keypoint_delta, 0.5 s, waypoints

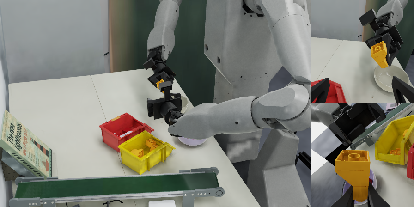R 40 893 1582, 15 19 -97, -80 61 -1, 16. L 16 863 1469, -30 6 95, 95 -6 30, 82. Camera 1054, 0 52 86, 100 0 0

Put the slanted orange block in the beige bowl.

R518459530468634554490605565 L499465462449620469471618406
